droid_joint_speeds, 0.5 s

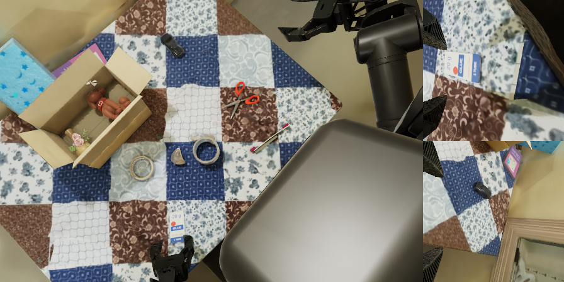R joints 15 -8 -42 -110 13 27 67, 378 -453 264, 76 28 -58, 35 -94 1, 95. L joints -47 62 -133 -109 -117 13 -39, 159 218 56, 41 -26 -87, 54 84 0, 68. Camera 169 33 1015, 12 -12 -98, -71 -70 0

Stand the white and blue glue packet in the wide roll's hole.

[0.00, 0.00, 0.00, 0.00, 0.00, 0.00, 0.00, 0.00, 0.02, 0.09, -0.04, 0.02, -0.22, -0.05, 0.11, 0.30]
